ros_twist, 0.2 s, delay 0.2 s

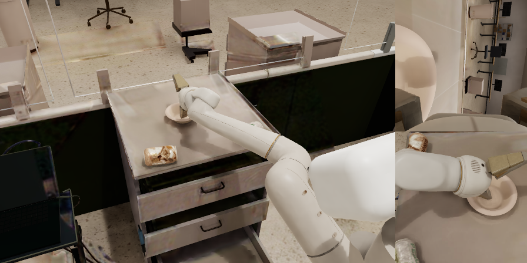R 991 50 859, 94 9 -34, 34 3 94, 161. Camera -124 418 1554, 74 -30 -60, -38 -93 0

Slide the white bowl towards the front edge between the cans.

twist: {linear: {x: 0.005, y: -0.001, z: -0.016}, angular: {x: 0.01, y: 0.04, z: 0.01}}
gripper: {position: 0.162}
